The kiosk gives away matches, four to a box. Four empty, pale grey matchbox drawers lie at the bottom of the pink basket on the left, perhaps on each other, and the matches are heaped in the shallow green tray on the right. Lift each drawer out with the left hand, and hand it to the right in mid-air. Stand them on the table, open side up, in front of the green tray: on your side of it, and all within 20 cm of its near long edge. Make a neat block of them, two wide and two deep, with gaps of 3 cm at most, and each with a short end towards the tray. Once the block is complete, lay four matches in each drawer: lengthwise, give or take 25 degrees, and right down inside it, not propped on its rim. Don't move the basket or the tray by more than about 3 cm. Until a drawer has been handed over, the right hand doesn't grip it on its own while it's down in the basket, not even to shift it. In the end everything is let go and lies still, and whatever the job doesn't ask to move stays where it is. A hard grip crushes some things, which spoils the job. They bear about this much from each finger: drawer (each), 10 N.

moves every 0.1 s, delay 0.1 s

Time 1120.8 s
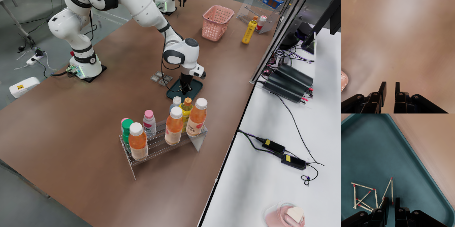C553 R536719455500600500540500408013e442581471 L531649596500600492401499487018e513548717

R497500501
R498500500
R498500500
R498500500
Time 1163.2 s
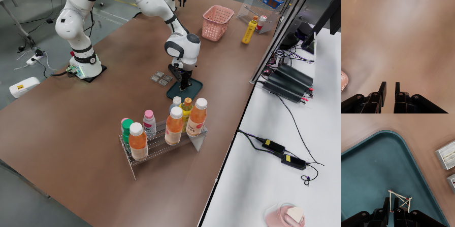C553 R534716462498600502450497587010e444579491 L531649596500600492401499487018e513548717

R506510497497503499500
R506509497497503499500
R506509497497503499500
R506509497497502499500
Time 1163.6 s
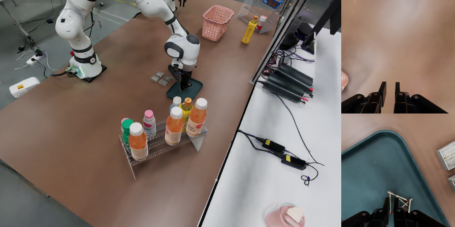C553 R534717462498600503451497587010e445580491 L531649596500600492401499487018e513548717

R506509497496502499500
R506509497496502499500
R506509497496502498500
R507508496496502498500
R506508496497502499500
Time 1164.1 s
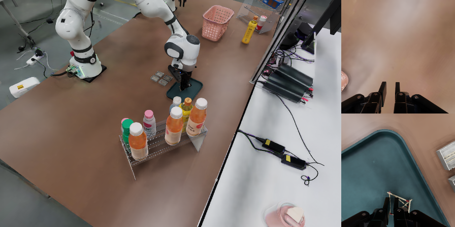C553 R534717462498600502451497587010e445580491 L531649596500600492401499487018e513548717

R505508497497502499500
R505507497497502499500
R505507497497502499500
R504505497497502499500
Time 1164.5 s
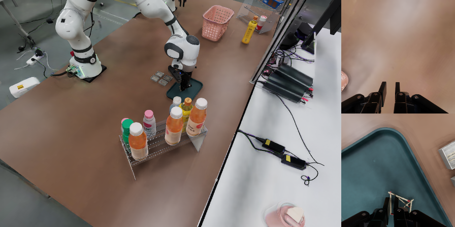C553 R534718462499600502451498587010e445580491 L531649596500600492401499487018e513548717

R502503497
R500502497
R499502497
R499502497
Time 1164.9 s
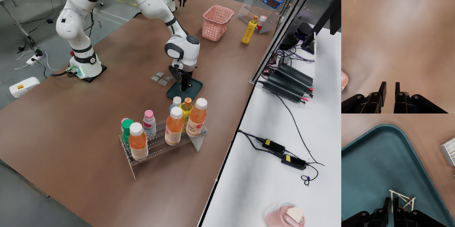C553 R535719462500600500453500588010e446581492 L531649596500600492401499487018e513548717

R499502497
R499502498
R499502498500500501490
R498502498500500501490
R498502498500500501490
R498502501
